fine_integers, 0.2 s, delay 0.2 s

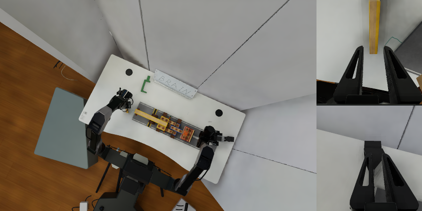R 437 -499 87, 29 -92 -25, -95 -30 0, 18. L 353 279 85, 0 0 -100, 46 -89 0, 31. Camera 330 -4 1430, 10 4 -99, 41 -91 0
43695,-49900,8709,16473,-12028,12651,1806,35267,27876,8497,30532,7394,16,3134

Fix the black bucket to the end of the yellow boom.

43713,-49901,8685,16473,-12028,12650,1748,35399,27895,6689,30463,7555,-112,3012
